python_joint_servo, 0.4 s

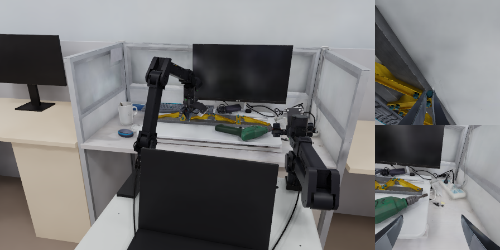R joints 6 2 2 -4 5 -6, 243 -293 111, 99 2 -11, 3 -99 11, 88. L joints -17 108 87 -56 -7 92, 397 203 45, 20 5 -98, -93 32 -18, 9. Camera -964 -97 593, 90 20 -39, 22 -98 1
right.servo_j([0.108, 0.034, 0.032, -0.078, 0.079, -0.104])
right.gripper.move(0.088)
left.servo_j([-0.301, 1.891, 1.525, -0.976, -0.115, 1.606])
left.gripper.move(0.009)

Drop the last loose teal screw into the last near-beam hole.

left.servo_j([-0.366, 1.938, 1.639, -0.992, 0.012, 1.419])
left.gripper.move(0.000)
